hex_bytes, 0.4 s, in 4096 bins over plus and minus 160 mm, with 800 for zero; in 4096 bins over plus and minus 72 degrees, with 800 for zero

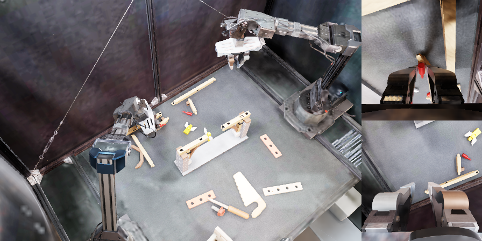R 200 939 803, 2 100 0, -98 2 -19, 18. L -96 1187 689, 33 94 11, -31 0 95, 10. Camera 1215, 0 86 52, 100 0 0

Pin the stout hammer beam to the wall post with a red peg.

800800800800800800B7078E7F473780C7FE81CFFF
